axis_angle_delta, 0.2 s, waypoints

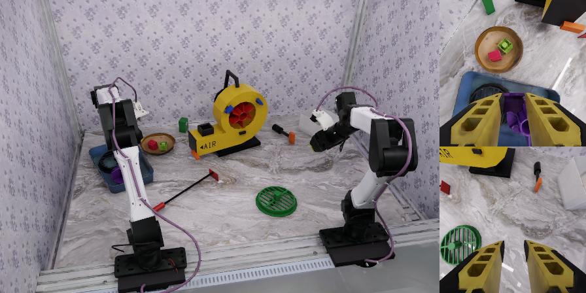R 302 -285 148, 54 28 -79, 45 -89 -1, 28. L 479 337 120, 24 -42 -87, -85 -52 1, 31. Camera -735 226 941, 80 -13 -58, -16 -99 0

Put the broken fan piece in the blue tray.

right position: 0.0 0.1 -0.1; rotation: -0.05 0.96 -0.28 0.2
left position: -1.0 0.4 -2.0; rotation: 0.02 0.98 0.20 3.7; gripper: 2.4
